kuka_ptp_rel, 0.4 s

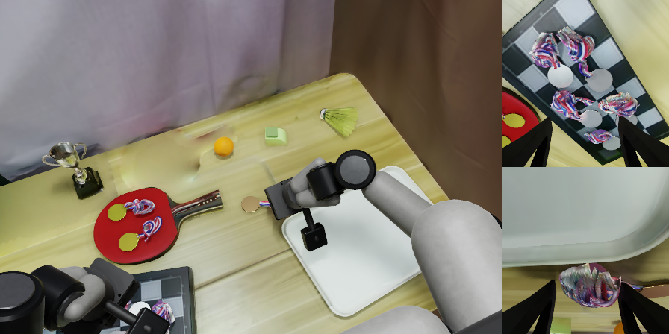R joints 11 43 -8 -133 -94 -62 -61, 393 -171 19, 41 -1 -91, 0 100 -1, 51. L joints -79 82 -100 -131 -27 -3 -58, 255 201 155, 0 1 -100, -64 77 0, 57. Camera 19 72 825, 50 -22 -84, -40 -92 0

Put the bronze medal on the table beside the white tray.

R: PTP_REL {A1 0.00, A2 -0.04, A3 -0.27, A4 0.35, A5 -0.68, A6 0.17, A7 0.56}
R: GRIP(52.2)
L: GRIP(58.0)
